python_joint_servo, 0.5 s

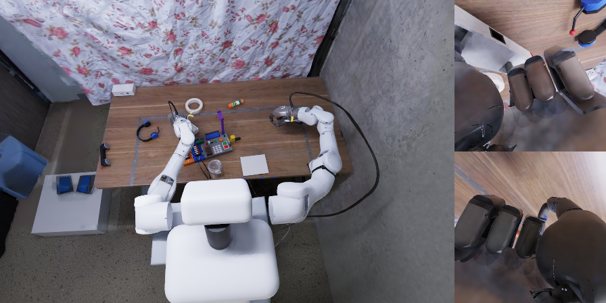R joints -14 -51 -36 -50 -36 52 25, 615 -323 94, -5 16 -99, -96 -27 0, 0, tips -38 -151 229, -39 -159 232, -20 -140 138, -1 -142 133, 16 -149 128. L joints 31 12 30 -81 83 44 -46, 669 207 65, -4 2 -100, 69 72 -2, 65, tips -93 126 214, -96 208 218, -43 152 124, -25 150 119, -8 162 112. Camera -192 -21 1305, 47 -1 -88, -6 -100 -1
right.servo_j([-0.251, -0.891, -0.635, -0.878, -0.623, 0.907, 0.439])
right.gripper.move(0.000)
right.move_thumb(-0.038, -0.151, 0.229)
right.move_index(-0.039, -0.159, 0.232)
right.move_middle(-0.020, -0.140, 0.138)
right.move_ring(-0.001, -0.142, 0.133)
right.move_little(0.016, -0.149, 0.128)
left.servo_j([0.539, 0.211, 0.525, -1.414, 1.448, 0.763, -0.807])
left.gripper.move(0.065)
left.move_thumb(-0.093, 0.126, 0.214)
left.move_index(-0.096, 0.208, 0.218)
left.move_middle(-0.043, 0.152, 0.124)
left.move_ring(-0.025, 0.150, 0.119)
left.move_little(-0.008, 0.162, 0.112)

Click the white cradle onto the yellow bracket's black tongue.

left.servo_j([0.653, 0.308, 0.608, -1.809, 1.624, 0.812, -1.081])
left.gripper.move(0.021)
left.move_little(-0.008, 0.162, 0.111)
